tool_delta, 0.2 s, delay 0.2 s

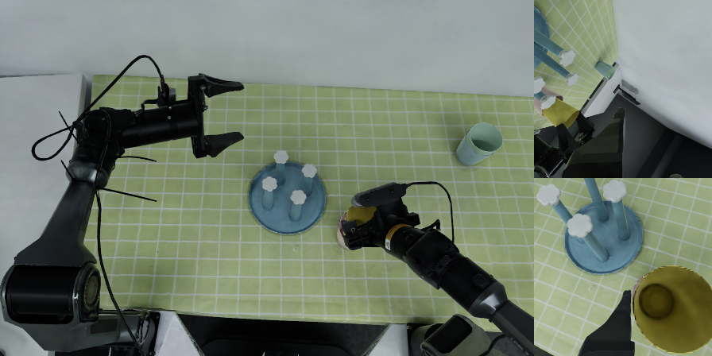R 197 789 237, -21 85 49, 94 5 33, 75. L -54 638 391, 89 28 36, 3 -83 56, 89. Camera 945, 0 92 38, 100 0 0

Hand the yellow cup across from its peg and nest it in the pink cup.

R484501529500499500487 L500500500500500500501
